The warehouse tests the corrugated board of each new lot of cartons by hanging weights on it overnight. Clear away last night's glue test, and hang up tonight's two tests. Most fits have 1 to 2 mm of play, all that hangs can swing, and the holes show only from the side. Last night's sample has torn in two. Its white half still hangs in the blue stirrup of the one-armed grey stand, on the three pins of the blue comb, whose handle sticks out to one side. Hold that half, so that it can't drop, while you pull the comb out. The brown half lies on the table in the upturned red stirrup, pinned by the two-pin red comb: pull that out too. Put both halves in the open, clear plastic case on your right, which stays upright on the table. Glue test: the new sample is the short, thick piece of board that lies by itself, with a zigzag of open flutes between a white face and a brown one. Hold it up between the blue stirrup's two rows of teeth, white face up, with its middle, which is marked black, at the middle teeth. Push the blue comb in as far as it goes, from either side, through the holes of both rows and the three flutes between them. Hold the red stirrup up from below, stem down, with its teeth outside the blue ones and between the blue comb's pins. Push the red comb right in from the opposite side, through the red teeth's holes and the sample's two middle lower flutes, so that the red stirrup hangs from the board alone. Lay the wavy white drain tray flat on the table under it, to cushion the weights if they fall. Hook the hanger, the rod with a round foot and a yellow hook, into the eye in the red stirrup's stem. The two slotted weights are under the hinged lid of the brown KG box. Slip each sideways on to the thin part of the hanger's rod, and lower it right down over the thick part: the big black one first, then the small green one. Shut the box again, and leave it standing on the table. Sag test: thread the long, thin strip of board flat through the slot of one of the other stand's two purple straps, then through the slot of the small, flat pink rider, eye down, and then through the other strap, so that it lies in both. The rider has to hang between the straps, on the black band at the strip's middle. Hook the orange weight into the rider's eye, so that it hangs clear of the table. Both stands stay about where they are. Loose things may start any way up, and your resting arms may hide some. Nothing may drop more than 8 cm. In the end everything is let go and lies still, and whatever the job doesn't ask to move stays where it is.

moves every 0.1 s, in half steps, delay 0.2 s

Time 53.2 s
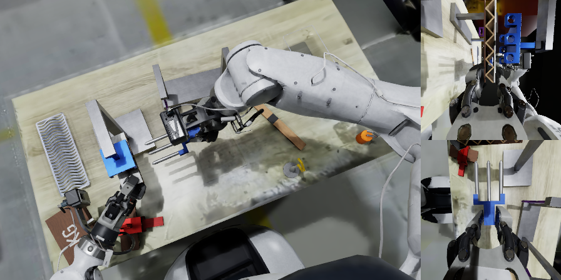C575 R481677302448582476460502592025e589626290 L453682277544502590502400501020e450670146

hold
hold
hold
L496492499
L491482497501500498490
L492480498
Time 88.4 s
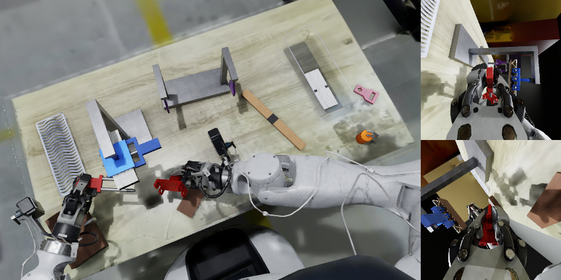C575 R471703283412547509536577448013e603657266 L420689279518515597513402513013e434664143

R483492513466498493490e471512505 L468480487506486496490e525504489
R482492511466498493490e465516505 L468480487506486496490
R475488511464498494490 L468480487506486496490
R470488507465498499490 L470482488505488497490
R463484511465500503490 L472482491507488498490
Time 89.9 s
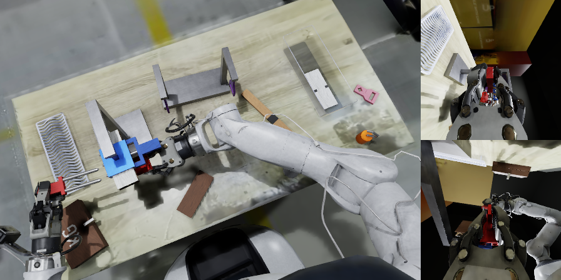C575 R448695284409520463540515409013e573661272 L403677274485500599503400501013e446666140

R484492503489498507490 L508498501
R487494502492498506490e479486514 L506498502501496498490
R486494504491500508490e479484514 L506498502501494498490
R485496501492498506490 L508496501
R487494502492498506490 L508498501502496501490
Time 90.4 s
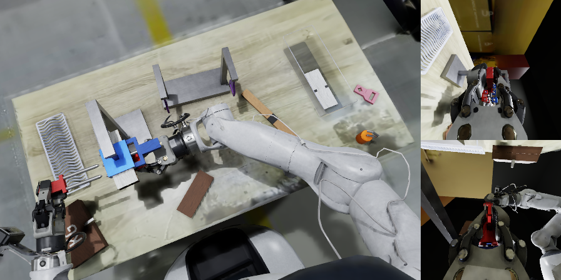C575 R444693284409508460540507409013e566661273 L404676274480499598501400499013e450667140

R487492502491498508490 L506498502e520504504
R486492504491500508490 L508498502503496499490
R491498503494500504490 L504496501
R496498501e492488510 L502496501
Re500488513
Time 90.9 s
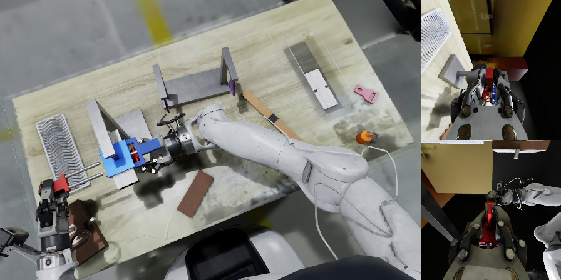C575 R441692284409499459541502409013e560660273 L405676274477498597500400498013e453668141

hold
hold
R501496503
R501496504
hold
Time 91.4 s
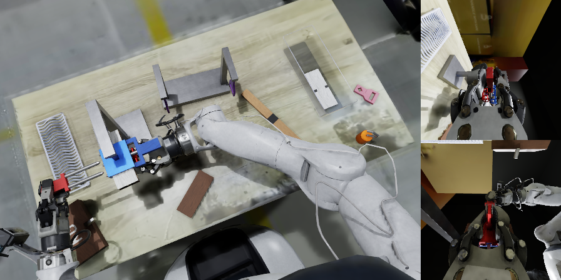C575 R441692284409499459541502409013e559658274 L405676274477498597501400498013e453668141

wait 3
R498496499
R494492498499500504490
R496488499
R498486499
R500488500
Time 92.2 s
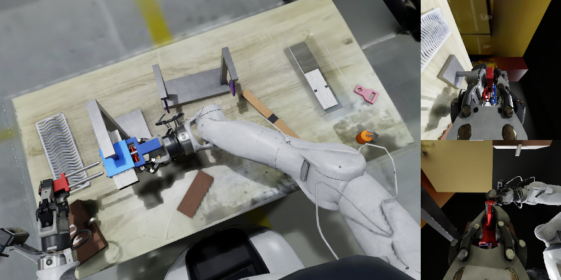C575 R440691284409498459541502409013e559658274 L405676274477498597501400498013e453668141

R499488502e510486514 L498496499497500503490
R499486502e511484516 L498492499494498506490
R503492499 L498492499494498504490
hold
hold
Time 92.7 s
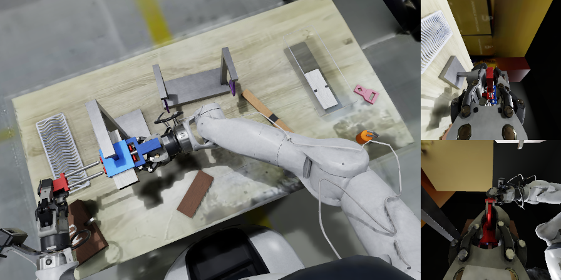C575 R440687284409497459541503409013e560656276 L405675274476500597503400500013e453668141

hold
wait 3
L503502503
L511502506
L516502508
L518500508
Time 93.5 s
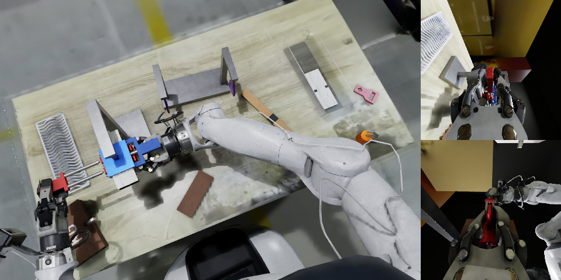C575 R440688284409497459541503409013e560656276 L406675274476500597504400501013e453668140

L522498511
L525500513
L531500514
L533500515
L537502516
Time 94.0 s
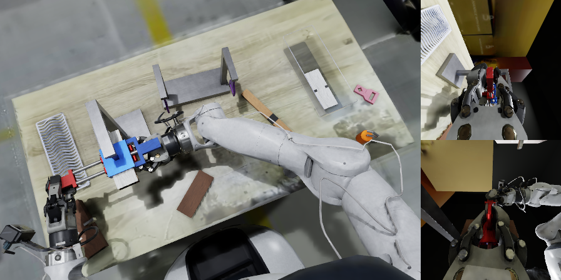C575 R440688284409498459541503409013e560656276 L411675277475500597504400501013e455669141

L537502516
L535502516
L535502516
L523504512
L522504511
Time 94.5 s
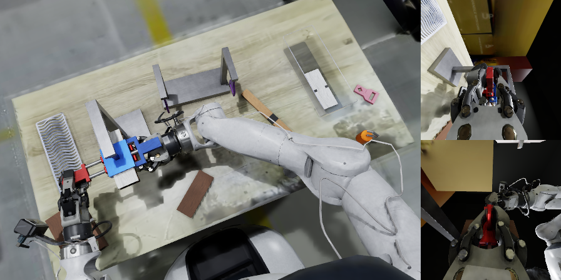C575 R440688284409497459541503409013e560656276 L418675280475500597504400501013e458669143

L522502509
L522504509
L518504508
L518504508
L518504508
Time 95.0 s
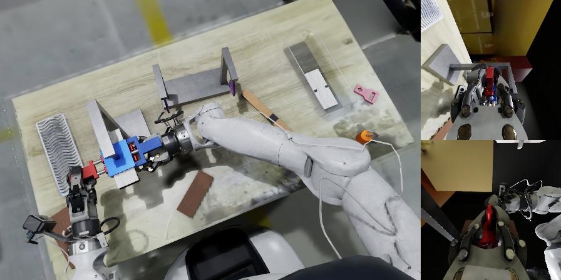C575 R440688284409497459541503409013e560656276 L421675281475500597504400500013e460670144

L518504508
L518504508e516504508
L520504509e516504508
L516506508
L513504504
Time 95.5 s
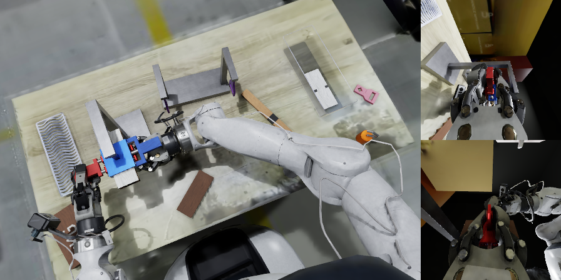C575 R440687284409497459541503409013e560656276 L423675283475500597504400501013e461670145

L513504504
L513504504
L513504504
L513504504
L513504504
L513504504
L513504504
L513504504
L513504504
L513504504
L513504504
L519504506
L522504509
L526506511
L530506512
L530506510501506498490
L530506510501508496490
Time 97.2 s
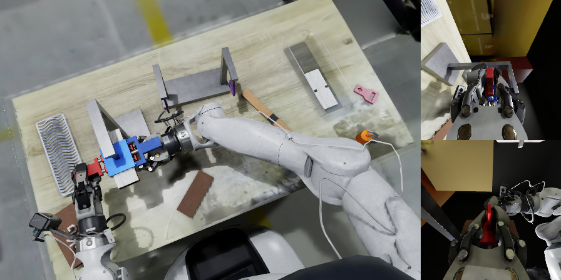C575 R440687284409497459541503409013e560656276 L423675283473499596504400501013e462671145

L528506509499508496490
L528506509499508497490
L528506509499508497490
L528506509499508497490
L528506509499508497490
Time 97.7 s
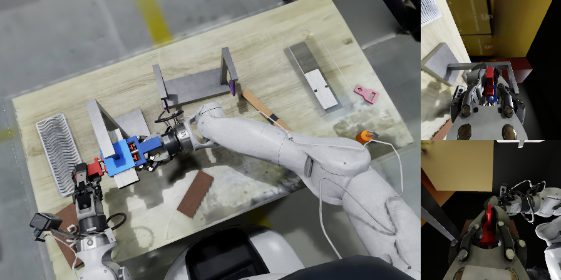C575 R440687285409497459541503409013e560656276 L423675283473499596504400500012e463671146

L528506509499508497490
L528506509499508497490
L528506509499508497490
L528506509499508497490
L528506509499508497490
L528506509499508497490
L534506511499508497490
L538506512501508498490
L541506516499508497490
L545508517499508497490
R497500495 L544508514499508497490
R497502495 L542508514499510496490
R498502493 L540508513499510496490
R498502493 L540508513499510496490
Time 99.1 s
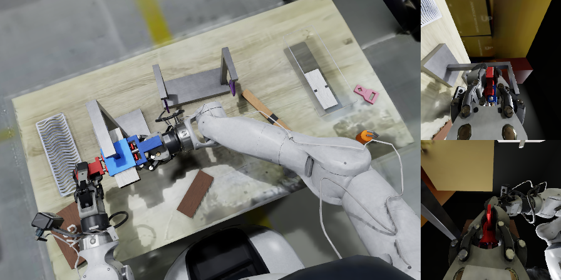C575 R440687285409497460540503408013e561656276 L424675283471498596505400500012e464671146

R498502493 L541508511499512496490
R496502492 L541508511499512496490
R496502492 L541508511499510497490
R498502493 L540506513499510497490
R498502493 L540506513499510497490
R497500495 L531506508499508497490
R497500495 L531506508499508497490
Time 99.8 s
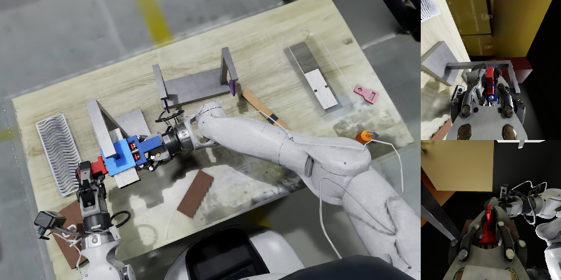C575 R440687285409497460540503409013e561656276 L425675284472499596505400500013e464671146

R497500495 L531506508499508497490
R497500495 L531506508499508496490
R497500495 L531506508499508496490
R497500495 L531506508499508497490
R497500495 L531506508499508497490
R497500495 L531506508499508497490
R497500495 L531506508499508497490
R497500495 L531506508499508497490
R497500495 L523504506501506498490
R497500495 L518504504
R497500495 L514504502501504498490
R497500495 L512502502
R497500495 L508502501498502499490
R497500497e499488510 L503502499
Re498486512 L501500498
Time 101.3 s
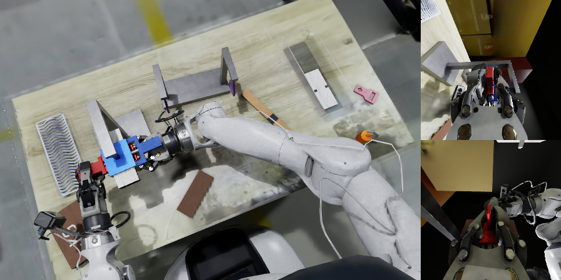C575 R440687285409497459541503409013e560656277 L425675284472499596504400500013e464671146

hold
L506500502
R501500503500500500520 L506500502500500500520
R501500503500500500520 L506500502500500500520
R501498503500502500516 L506500502501500498516
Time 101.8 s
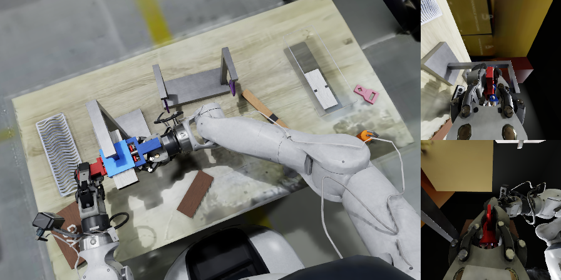C575 R440688284409498459541503409015e560654278 L425675283473499596505400501015e464671146

R500496506
R501494509e499490508
R501494511e498488508
R503494511
R501494511
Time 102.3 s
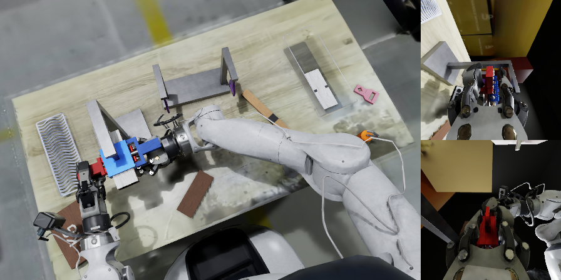C575 R440689283409499459541502409031e561654278 L425675284472499596504400501031e464671146

R501492511
R501492511
R501494511
R501494511
R501492511
R501492511
R501494511
R501494511
R501492511
R529494520499508502500 L507500473
R558496529499514502500 L516500446
R554500528500514500500 L512502451
R551502523504508495500 L510504451496500505500
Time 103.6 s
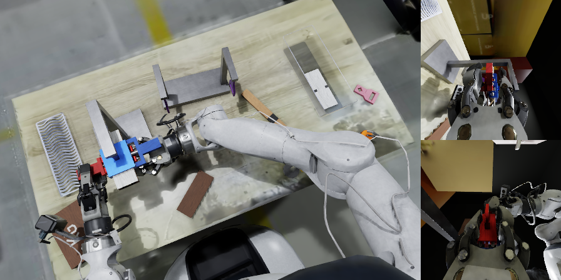C575 R445689285407498462538503407031e566653279 L427675279473499596504400500031e465669142

R559502526509506490500 L511502441494502511500
R548502528507508492500 L509504453493502508500
R539500521511502485505 L504508463487502513500
R539506515518494477505 L504508463483504520500
R544508521521494473507 L502514463477504524500
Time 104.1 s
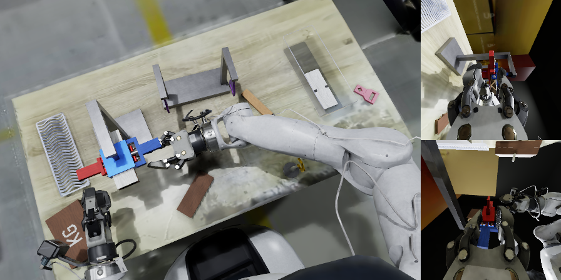C575 R457692288407510466535505406033e580650281 L430676268474503596510401506031e466661130

R541510516521494473505 L499516464475504525500e494472468
R540510505519492473507 L495518469477506526506
R537510502521492473505 L494520473477506524506
R530508497521490473506 L492526479475506525505
R525508494521490473500 L491528482475506525500
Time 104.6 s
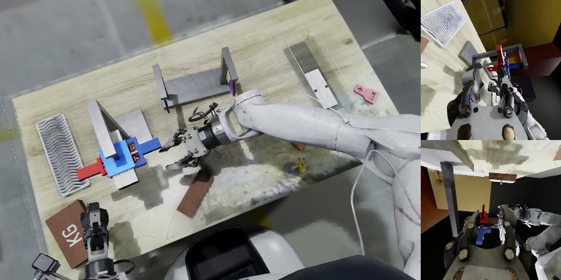C575 R468698289416541464544512411043e588642284 L430681259475518595532409525036e463656123

R521506492521490473507 L489530484475506524500
R521504492521488475505 L488530486477506524500
R520500496523486476507 L488530486477506526500
R521500499523488476500 L488530486475506525500
R524498497521488475507 L492526485475506524506e482496498
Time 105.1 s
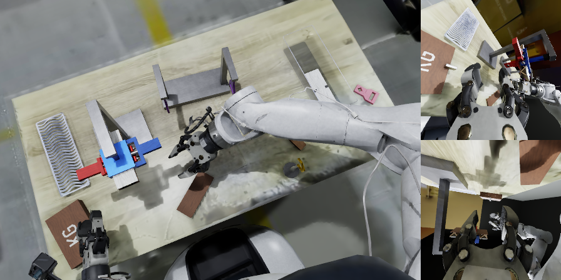C575 R475702286435568466557515419052e589635287 L427690255474534590552426543038e457653120

R527500496521486475505 L492522485477506524506e484496499
R529502495521486473507 L494520481477506524505
R532506492519488473500 L496518480477506526500
R530510491519486475506 L498516480477506526500
R528512490519486475500e468462515 L500518481477506524500
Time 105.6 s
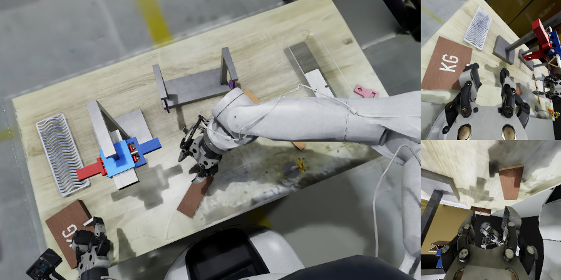C575 R484705284459588475570513430061e584629291 L424696250468547582568451554045e451652120

R520514490519486473506e456460517 L496518486477506524500
R517514493521484473505 L494518492477506524500
R510514495520484477506 L492520499478506522505
R507512498517488480500 L491524503479506518505
R503508499511492485500 L490518505485504514500e494518519
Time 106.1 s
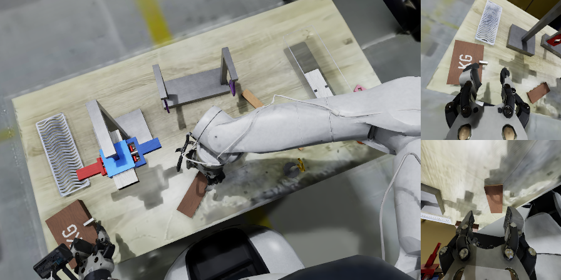C575 R491710282485598488581506442070e575622293 L423702245460556573578479559047e444651121

R499504504510494489500e463476503 L491512508490504511500e508518513
R499502504509496492500e467474504 L492512506493502508500
R498500506509496492500 L492512506493502508500
R499502504507496492500 L492512506491500508500
R497502503506496494500 L492512506491502510500e515518513
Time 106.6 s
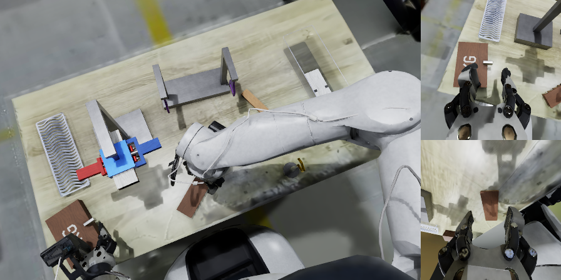C575 R492713281497600497586501448071e566619294 L421706246456559568581493559049e441655126

R499502504506496494500 L492510506492502510500e522518511
R497500503 L493508502
R495498503e489488501 L497500503
R496496505e496488501
R496494505
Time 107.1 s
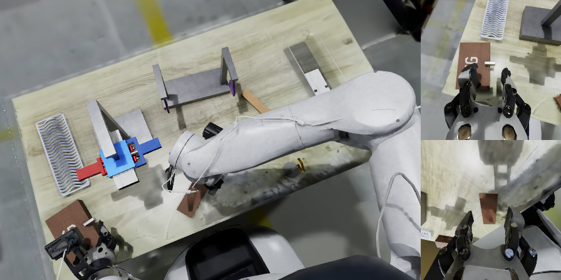C575 R492714281502600501587499451071e562618294 L419708247454560565581500558049e443657128

R495496503
R495496503
R495496503
R495496503
R495496503
R495496503
R497496501
R497496501
hold
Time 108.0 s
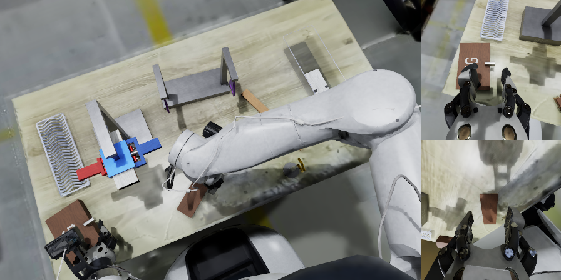C575 R492714282501600501587499451071e561618294 L419708247453560565581500558049e443658129

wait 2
R500520500 L490512511
R499538502 L482520522
R503542499 L482520522
R503536497 L486514517e515516513
R503530499 L487512513e518512510
R503526499e488502498 L489510509
R501520498e488496498 L491508510
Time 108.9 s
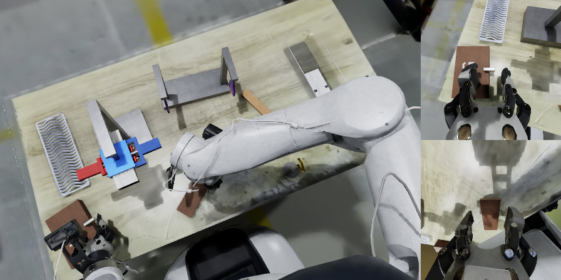C575 R492721282501600501587500451071e560621293 L416712252454560565581500558049e444661132

R502514501 L493508508
R501514503 L494510506
R502516501 L493510508
R503518499 L492510510
R501514498 L494508506
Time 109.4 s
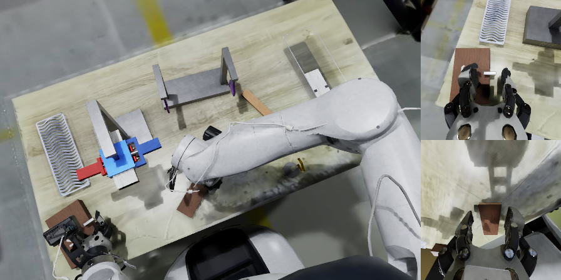C575 R492725282501600501587500451071e558622293 L415713254453560565581501558049e444663134

R501508496498500499460e492492499 L497504503501500498460
R501504498500500500460e492490499 L497502501501500498460
R501500504502500501460 L498500499500500500463
R502500501500500500460 L500500500500502500470
R502500501500500500460 L500500500500502500470
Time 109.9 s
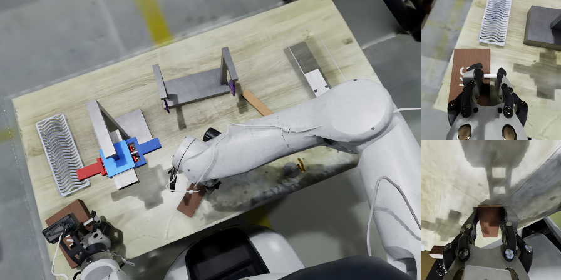C575 R492727282501600500587500450049e557621292 L414714255453560565581500558031e444663135

R502500501500500500460 L500500500500500500470
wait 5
R502472501 L498494499504500495490
R502442501 L499490497508502490490
R498444506 L499490496507502492490
R519458519504494506490 L497486495510500489490
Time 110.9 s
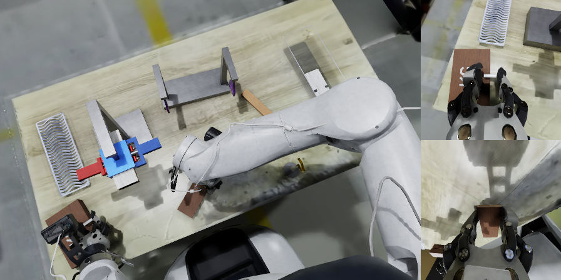C575 R493722282501600499587499450049e560619293 L413713254456560566581496558031e444663134

R543464529505490510490 L494482494514500482490
R551464531504492512490 L492480493513500479490
R552470534504492512490 L492480491513500481490
R555476539504490512490e582468495 L490480491514500482490
R557478544504490512490e579468490 L490480491514500482490
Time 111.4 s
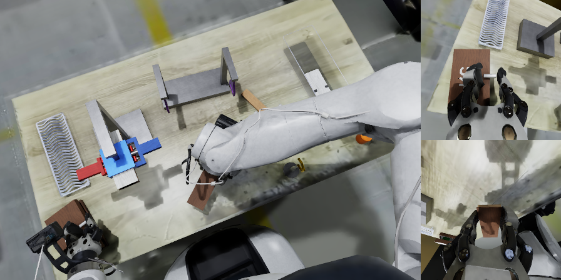C575 R501712288492600503590509457049e574612294 L412709253465559573579478557031e446660130

R535486528504494506490 L494488494508500488490
R535490528504496506490 L492488493508500488490
R543490537504490508490 L490484492512502483490
R557488550505492510490e566476479 L487482489514500482490
R534492530503496505490e532472487 L492490493508500490490
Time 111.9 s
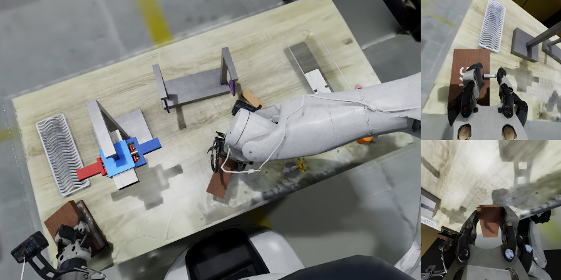C575 R512709298484598506592517466049e589607292 L410705252473555579575460553031e448658126

R536494533503494503490 L490490492508500488490
R543494543504490506490 L486486491512500483490
R557494557504492506490 L485484489514500482490
R534496537e518480489 L490492492508500490490
R532494536504496501490e511476493 L488492492508500490490
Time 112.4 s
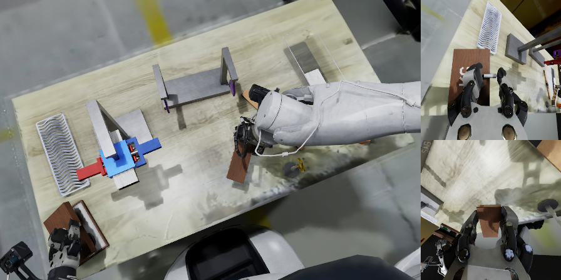C575 R523707307477597507594524474049e600603288 L407702250481550584568445548031e450656124

R543492543504488499490 L485488489512500483490
R554492560504490499490 L483488488514500482490
R534496538 L490492492508500490490
R534492537503494497490 L488494492508500488490
R543486542501486496490 L483490488512500483490
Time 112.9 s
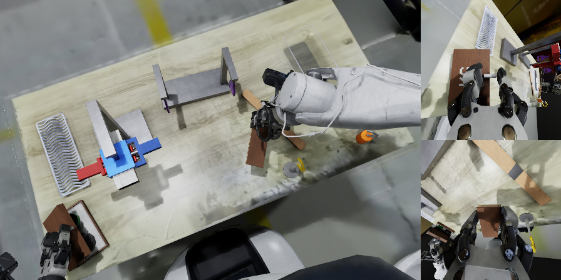C575 R532706317476597508595525481049e605599285 L405700248487545588561434543031e451656124

R554482560504488495490 L481490487514500482490
R534488538503494497490 L488494492508500490490e507506504
R532486536503492497490 L486496491508500488490
R541482541501486496490 L483492488514500483490
R553476557504486495490 L479492487514500482490
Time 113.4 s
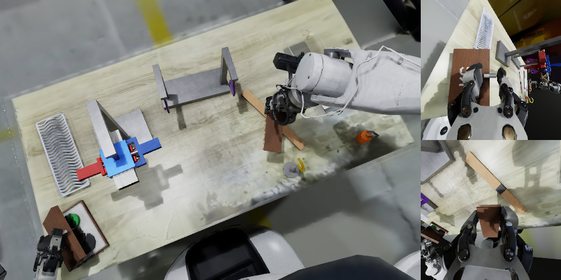C575 R541703325478597506597522493049e606596284 L402698245493538592551422536031e451656124

R532484538503494497490 L488496492508500490490
R532488538504494495490 L486498491508500490490
R543486543502486494490 L483496488512500483490
R555482558504484493490 L479496487514500482490
R534488537504492495490e502506501 L486498491508500490490
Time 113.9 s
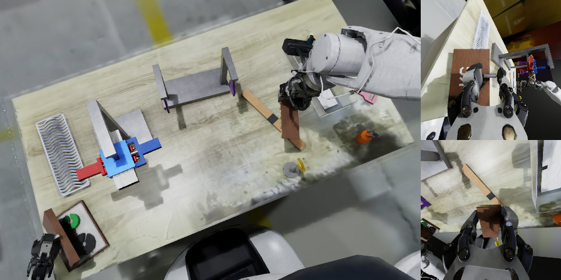C575 R551699335481598505598519504049e606593283 L398697243497529596539412528031e451657125

R532494536504492493490e501510503 L486498491508500488490
R539498542504486495490 L480498489512500483490
R553498555505484491490 L479500487514500482490
R535500535504490493490 L485500493508500490490
R534506532504490493490 L485500493508500490490
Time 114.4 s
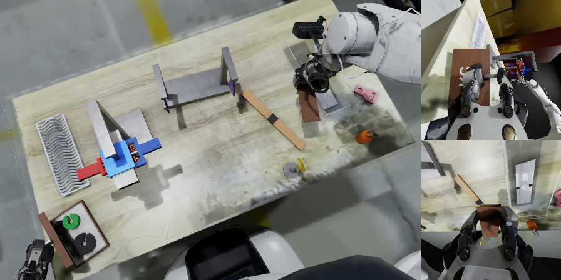C575 R562697346486599506598513517049e605594284 L394696240501519598526405518031e449658127

R543512542505484491490 L480500489511500485490
R557516552506484487490 L477502486514500482490
R553528549506484487490 L477504486515500480490
R551538544506484487490e480538517 L475504486515500480490
R543538537506486489490e485540514 L478504489513500481490
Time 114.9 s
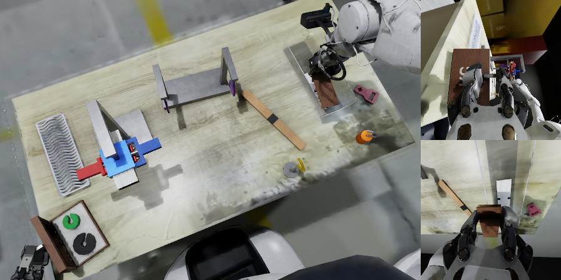C575 R573700357492599510595504531049e600597287 L390697237503508600511401508031e446660130

R519546519502494494490 L480506489512500483490
R504550508 L480506489511498485490
R498548499 L484506491511498487490
R499538502 L485504493508500488490
R499526502 L489502496506500494490
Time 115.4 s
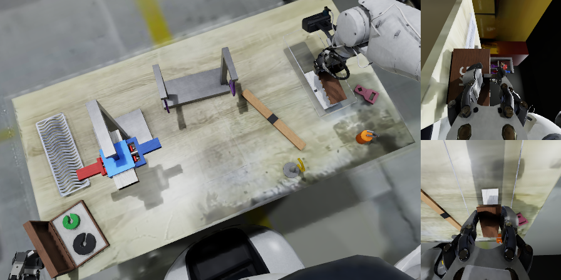C575 R579711361497599511593498537049e596605290 L386698234503497600496400497031e443662134

R497520503 L491502497504500495490
R497518503 L492502498504498495490
R497518503 L492502498
R497516503 L492502498503498497490
R497514503 L492502498504500495490
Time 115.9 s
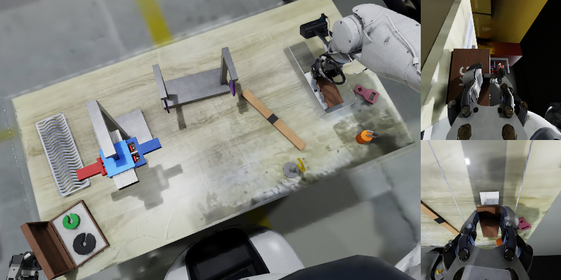C575 R579716361497599511593498537049e594609291 L385699233503493600491401493031e442663137

R495514503 L492502498504500495490
R497514503 L492502498
R497508503 L494500498
R497502503 L496500499
R495500503 L496500499
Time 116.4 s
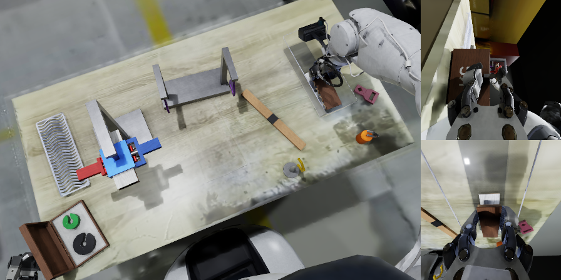C575 R579719361498599511593498537049e593611291 L384699233503491599487401491031e441664138

R495500503e507504498 L496500499
L496500499
hold
hold
hold
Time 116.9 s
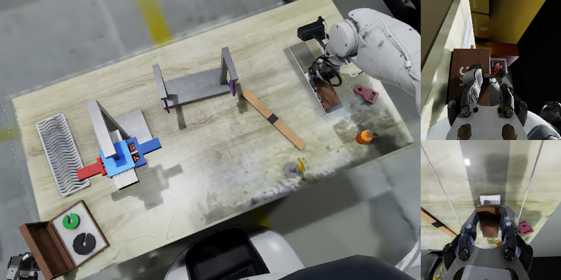C575 R578719362497599512593499537049e593612291 L384699233503491599487401491031e441664138

R503500499500500500514 L496500499500498500518
R502500501500500500512 L498500499500498500518
R500500500500500500510 L499500497500500500515
hold
R498480499 L497502470
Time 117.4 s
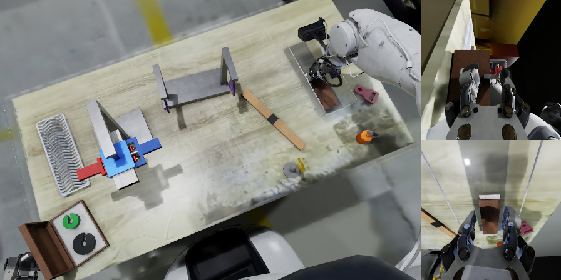C575 R579719362497599512593498537059e594611291 L383699233502491600488401491047e441664137

R498462499 L493504443
R499464504 L491508444
R499460502 L497506465489506509505
R499452497 L501502479479514520505e467464466
R496442499 L501498492475518525508e459458463
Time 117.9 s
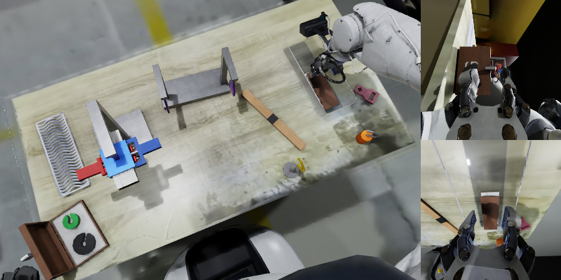C575 R578713361497599511593498537059e596607290 L382701223504494600489401494049e439661134

R496442499 L508500501475520525505
R490450478 L510498509477518526507
R485458457498498499500e546474475 L508496513479518527505
R479466443496496501500e547480471 L506492519479516527507
R473470441496498501500 L505492523480516529505
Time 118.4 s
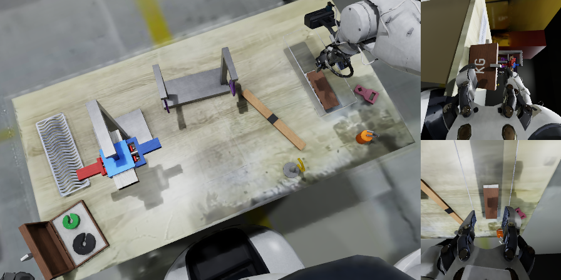C575 R578701357499599511593497537059e603599286 L382701224517518597514402516060e432653128

R473474436496498501495 L506490527482516530506
R475480435496498501495 L503492530480516529500
R478486434496498501494 L501490534480516529506
R476488433 L500490538482516530505
R476492431496498501495e536508474 L498490544482516530507
